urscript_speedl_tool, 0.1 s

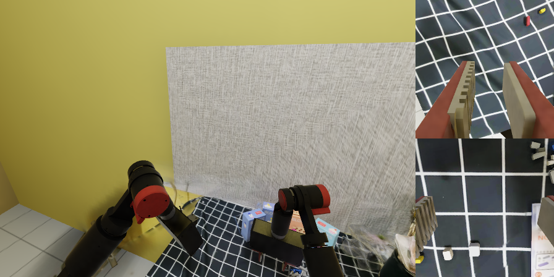R 200 591 424, 7 98 19, 91 2 -42, 63. L -53 482 395, 25 94 24, 68 0 -73, 17. Base. Camera 663, 0 38 92, 100 0 0

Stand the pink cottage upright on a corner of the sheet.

speedl(in_tool([0.351, 0.133, 0.083, -0.04, 1.22, -0.02]), a=5) # right
rq_move(24) # right
speedl(in_tool([0.000, 0.000, 0.000, 0.00, 0.00, 0.00]), a=5) # left
rq_move(200) # left
set_base([0.000, 0.000, 0.00])
